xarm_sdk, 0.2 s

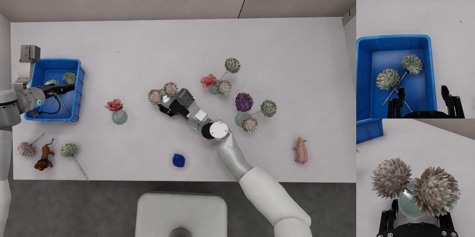R 603 20 23, 64 69 -34, 74 -68 0, 60. L 631 374 115, 55 -10 -83, -7 -99 8, 66. Camera 295 -15 895, 25 -1 -97, -4 -100 0
right.set_servo_cartesian([602.9, 20.3, 23.5, 179.6, -70.0, 47.9])
right.set_gripper_position(700)
left.set_servo_cartesian([630.6, 373.6, 115.0, 174.6, -33.6, -1.0])
left.set_gripper_position(770)

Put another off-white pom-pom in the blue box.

right.set_servo_cartesian([603.0, 20.2, 23.4, 179.5, -69.9, 48.0])
right.set_gripper_position(549)
left.set_servo_cartesian([623.5, 340.4, 125.7, 176.9, -32.1, -11.3])
left.set_gripper_position(772)
